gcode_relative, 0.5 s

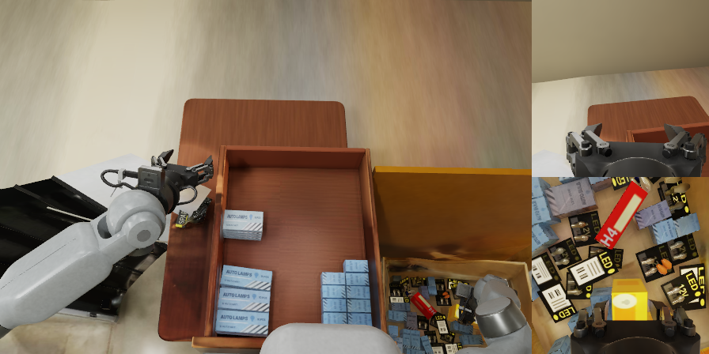R 328 -634 -319, -3 -8 -100, 95 -32 0, 58. L 530 210 391, 81 -14 -57, -15 -99 2, 89. Camera 44 30 1249, 45 1 -89, 3 -100 0

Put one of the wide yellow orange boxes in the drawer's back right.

T1 G91 G1 X-0.5 Y-0.3 Z-0.1 A0.1 B0.4 C0.2 S37.6
